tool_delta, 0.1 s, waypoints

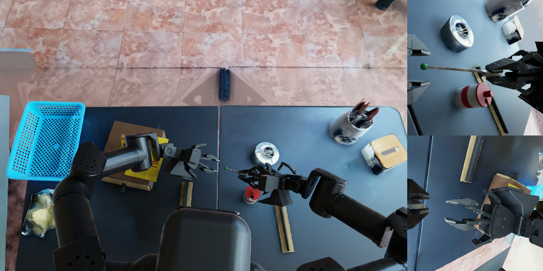R 150 1108 331, -78 53 32, 9 -42 90, 9. L 52 1159 383, 87 49 -10, -27 28 -92, 31. Camera 1257, 1 92 40, 100 -1 0

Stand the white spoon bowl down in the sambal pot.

R500500500500499500491 L500499506500501503500
